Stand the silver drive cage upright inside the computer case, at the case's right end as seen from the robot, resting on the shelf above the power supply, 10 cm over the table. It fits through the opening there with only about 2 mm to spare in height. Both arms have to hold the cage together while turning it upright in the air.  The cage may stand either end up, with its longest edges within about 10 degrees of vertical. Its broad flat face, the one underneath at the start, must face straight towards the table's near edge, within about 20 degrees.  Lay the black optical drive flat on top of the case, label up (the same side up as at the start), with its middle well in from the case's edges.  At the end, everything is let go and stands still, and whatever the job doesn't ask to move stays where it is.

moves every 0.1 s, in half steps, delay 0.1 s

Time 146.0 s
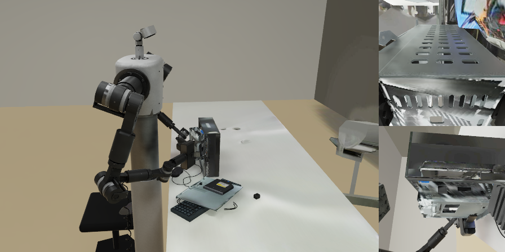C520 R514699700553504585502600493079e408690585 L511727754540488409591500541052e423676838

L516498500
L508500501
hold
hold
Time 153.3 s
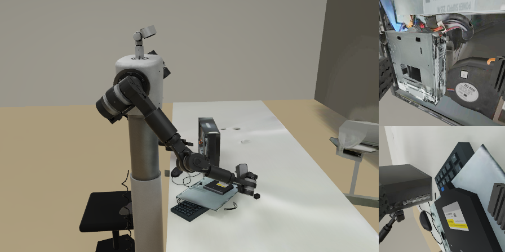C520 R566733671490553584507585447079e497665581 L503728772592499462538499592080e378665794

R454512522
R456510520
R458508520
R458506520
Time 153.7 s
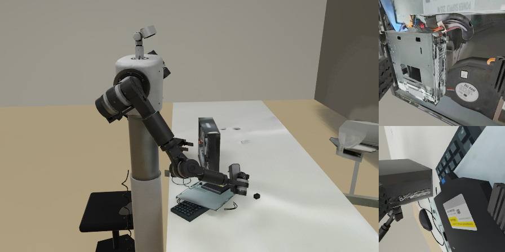C520 R558735675490553584507585448079e491670579 L503728772592499462538499592080e378665794

R458506518
R460506518
R458506520e464524499
R458506522e462526502
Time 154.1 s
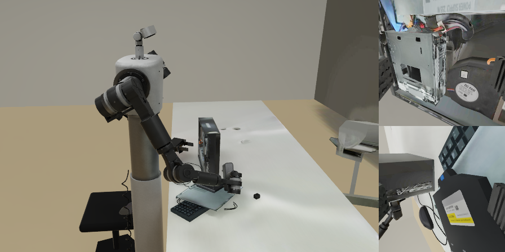C520 R550736679490553584507585447079e485674577 L503728772592499462538499592080e378665794

R458506522
R458504522
R458504520
R469504515
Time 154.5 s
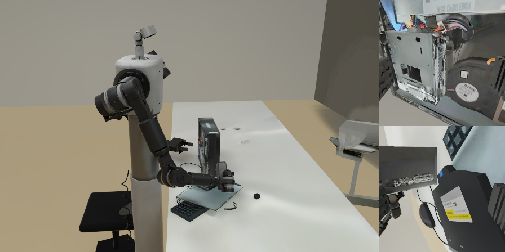C520 R541736684490553584507585448079e479678577 L503728772592499462538499592080e378665794

R479504510
R496484500
R511464493
R505468493504502498500
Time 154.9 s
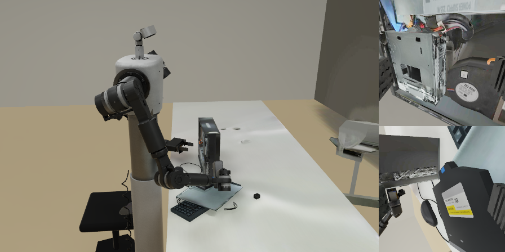C520 R538735685490553584506585448079e476680575 L503728772592499462538499592080e378665794

R492478497508504495500
R463474495518510494500
R443462495525516492500
R410466488529528491500
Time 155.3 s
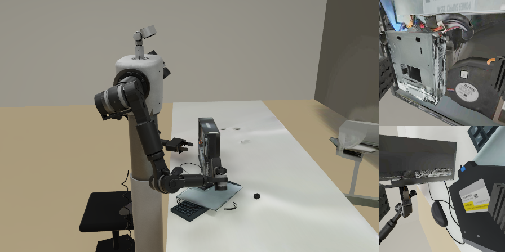C520 R535726685497544590508590456079e466683571 L503728772592499462538499592080e378665794

R388470483533540491500e275550479
R373492478526546498500e249530502
R375506478520552504500
R376518480511554509500
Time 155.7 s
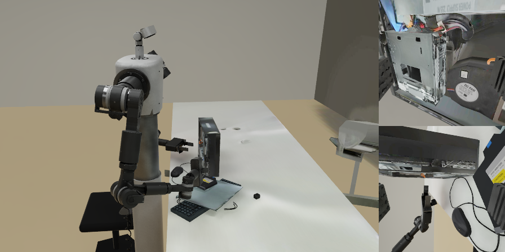C520 R516720681530523593504597474079e423689568 L503728772592499462538499592080e378665794

R378530480504556516500
R386546487494554519500
R393566490484556526500
R451566509489530515500e410444629
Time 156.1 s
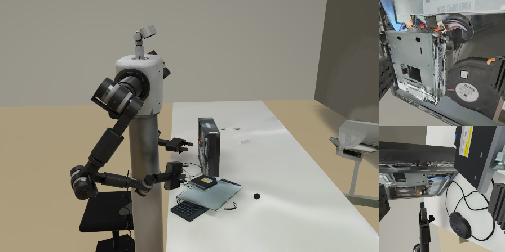C520 R494728676563529572486595473079e381680582 L503728772592499462538499592080e378665794

R503568528496504504500e504496586
R530546517496496498500
R527522511500494498500
R515508505500496496500e517510506
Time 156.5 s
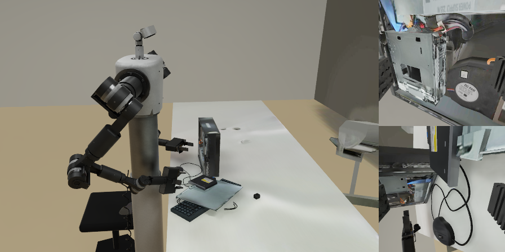C520 R493739680566535567481594471079e374676598 L503728772592499462538499592080e378665794

R504502502
hold
hold
hold
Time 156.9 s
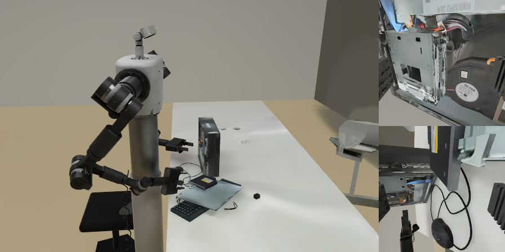C520 R494740680565534568482594470079e377678600 L503728772592499462538499592080e378665794

R507504507
R513508515
R525516528
R534522539498498500500
R538516541
